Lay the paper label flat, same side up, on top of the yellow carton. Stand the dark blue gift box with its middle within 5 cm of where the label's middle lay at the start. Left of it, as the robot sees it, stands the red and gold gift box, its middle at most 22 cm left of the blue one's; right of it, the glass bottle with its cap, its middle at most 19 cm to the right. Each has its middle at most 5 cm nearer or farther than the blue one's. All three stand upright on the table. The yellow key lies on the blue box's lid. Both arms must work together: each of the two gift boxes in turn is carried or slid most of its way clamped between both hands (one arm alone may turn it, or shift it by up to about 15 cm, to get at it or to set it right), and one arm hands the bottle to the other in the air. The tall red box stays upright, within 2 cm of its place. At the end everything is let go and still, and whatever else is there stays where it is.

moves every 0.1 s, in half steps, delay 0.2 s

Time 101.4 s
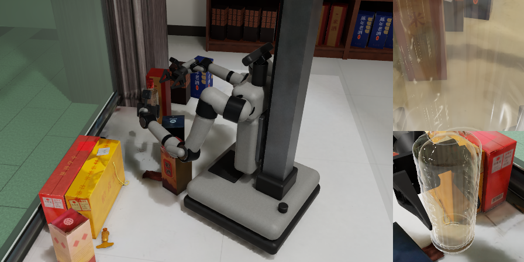C535 R455745704432530433430500571090e565732685 L442765689526528593596499473068e486751572

L512446539511510504490
L504454522511504504490
L501458514509502506490
L499462511509500506490
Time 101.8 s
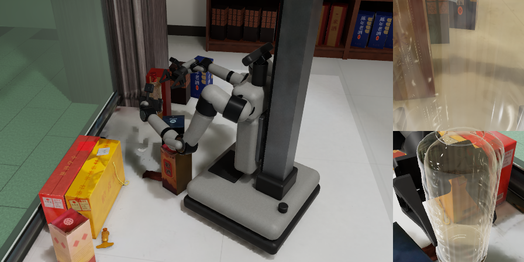C535 R456745704432530433430500571090e565732685 L445762695532526591595499467068e485748578

L497462510509500506490
L497460510509502506490
L497460510509502506490
L497462510508500504490
L497462510508500504490
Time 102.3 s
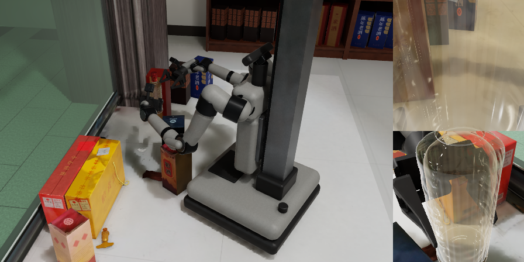C535 R456745704432530433430500571090e565732685 L445762695532526591594499467068e485747578

L497462510508500504490
L497460510509500506490
L497460510508500504490
R494500495 L499460511508500504490
R487500490 L497462510508500504490
R472496473 L497462510509502506490
R461494462 L497460510509502506490
R452496454 L497460510508500504490
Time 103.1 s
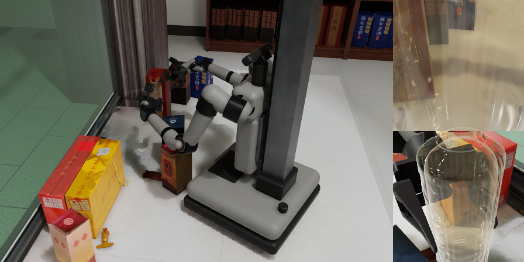C535 R454744702432529432429500571090e563732684 L445762695532526591594499467068e485747578

R450498455 L497460510508500504490
R456500463 L499460511508500504490
R464500470 L497460510509500505490
R474504482 L499460511509500505490
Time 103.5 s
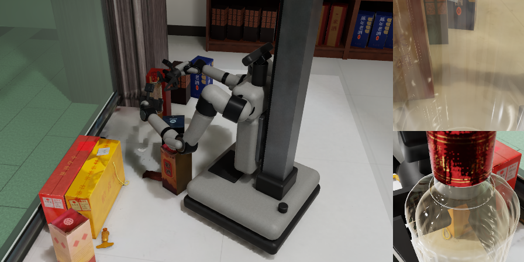C535 R445743693433529432429500570090e559733682 L445762695532526591594499467068e485747578

R481508489 L499460511509500505490
R490510497500504497461 L497460510509500505490
R497508502500504497461 L497460510508500504490
R498508504500502497475 L497460510508500504490
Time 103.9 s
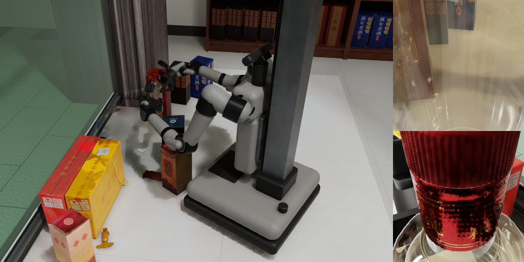C535 R441743689433528432429499570076e556733681 L445762695532526591594499467068e485747578

R500508500500500497483 L496460511508500504490
R500506500500502497483 L496462511508500504490
R500506503500502497483 L496462511508500504490
R500506500 L496460511508500504490
R500506500 L496460511509500505490
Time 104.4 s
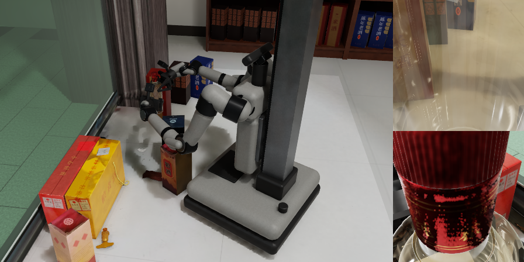C535 R441743690432529433430499571068e556733681 L445762695532526591594499467068e485747578

R500506500 L496460511509500505490
R500506500 L496460511508500504490
R500508500 L495460509508500504490
R500506500 L496460511509500505490
R500506500 L496460511509500505490
R499506498 L496460511509500505490
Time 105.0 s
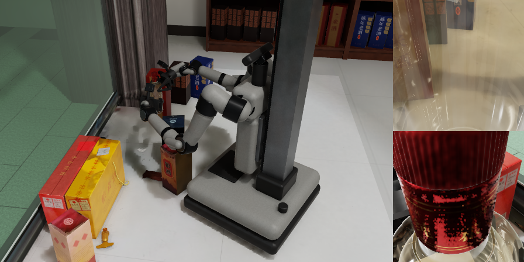C535 R441743690432529433430500571068e556732681 L445762695532526591594499467068e485747578

R500506500 L496460511509500505490
R500506500 L496460511509500505490
R500506500 L496462508508500504490
R500508500 L496466508508500504490
R502508499 L500476507507500502490
R502516499 L502482506
R502516499 L502482506
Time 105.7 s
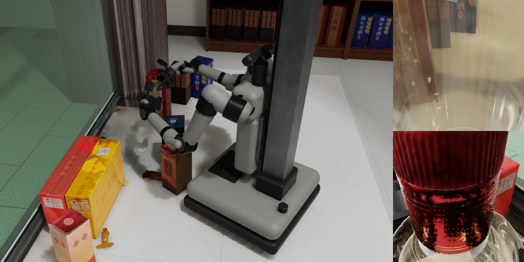C535 R440740690432529433429498571068e556732682 L444759696532525591594501467068e484747578

R502516499 L502484506
R503516500 L502482506
R499504498498500501490 L501498502502500499490
R496494498500498503490 L501514494498500497490
R493484498501498504490 L500528490495498496490
R492476499500500507490 L499542486492498496490
R493480498502500506490 L500540487492498496523
R495484496 L500538487492498496523
R495484496 L500540487492498496518
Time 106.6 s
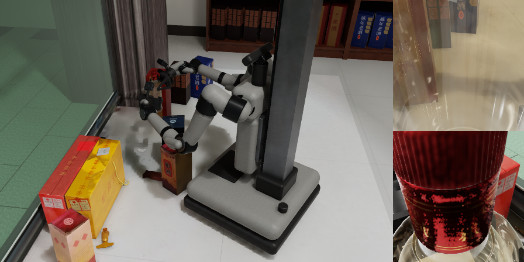C535 R440741690432529433429498571068e556732681 L444759696531525592595501467071e484747578

R493474500500500507490 L498552484488498494500
R493470500500500507490 L498556484488498494500
R493470500500500507490 L498554484488498494500
R493468500502500509490 L501554484488498494500
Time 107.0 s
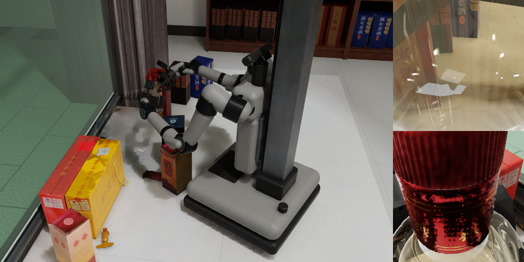C535 R441743689433530432429499570068e556732681 L444757696531524592594503467089e484747578

R495466506502500509490 L495556471488498494500
R497464512502500509490 L490558457487498493500
R501464524502500509490 L480564427488494491500
R504462535503502510490 L474578401484492489500
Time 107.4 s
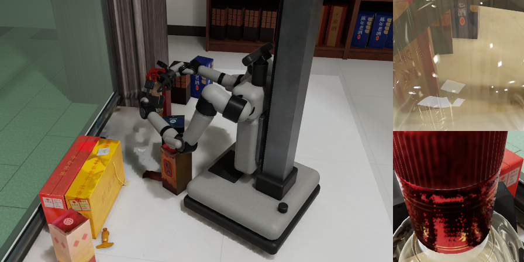C535 R441743689433530433429500571068e556732681 L444755695531523592594504467089e484748576

R506468538505506514490 L471598374482486483500
R508478540507508512490 L470602359481480479500
R511500537507512512490 L469610352481472475495
R508514537509518511490 L475614353480466470495
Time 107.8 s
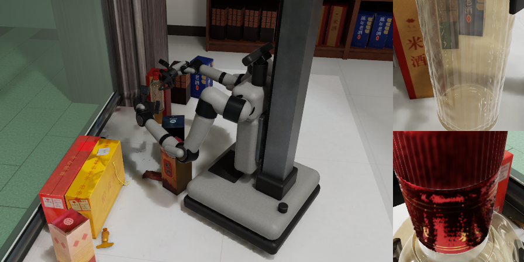C535 R443743696430530435432498573068e558733682 L437758676525521595597499475089e488753564

R508520534509518511490 L480616356482460466493
R508516530507516512490 L484614358482458466500
R506508528505516514490 L488616360480458467494
R505506526504516512490 L491614360480460470500
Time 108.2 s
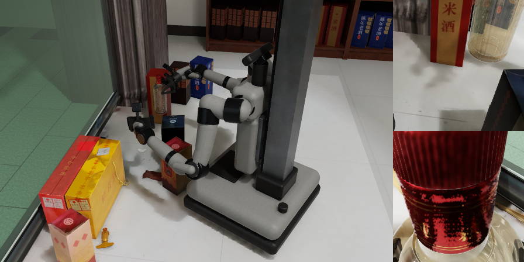C535 R446754702423531445441495580068e562737681 L430767651502522598599483501080e499760548

R505508524504516512490 L492614362478460471495
R505508524503514513490 L495614362476460473500
R505510524503516513490 L496610364476462475495
R505512524503518510490 L498610366476462475500
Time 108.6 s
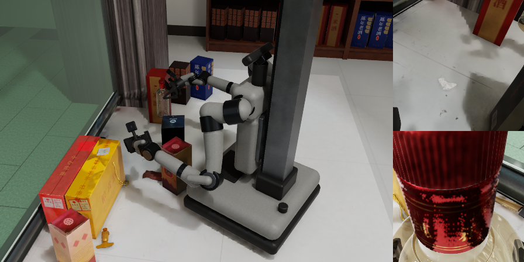C535 R449762705417530454450494586068e566743678 L424779625477531592591473531074e513764540

R507518520502520509490 L498610366475462477495
R508518517500518510490 L500608366473462478500
R509522518500522510490 L500606366473462478495
R509524518500524510490 L501606363473462478500
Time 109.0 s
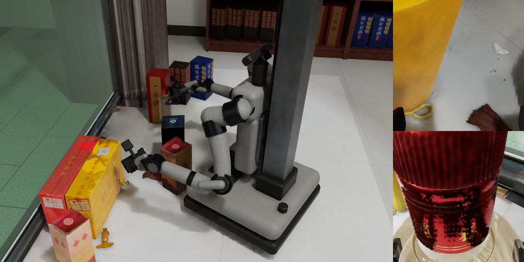C535 R452773708411530464461496592068e570748674 L418791601456543579576472558067e522766537

R507528512499524508490 L500606362473460478494
R506532511499522508490 L502610358472458476500
R504534512500520510490 L503608359472458476494
R502538516500518510490 L502604358472458476500
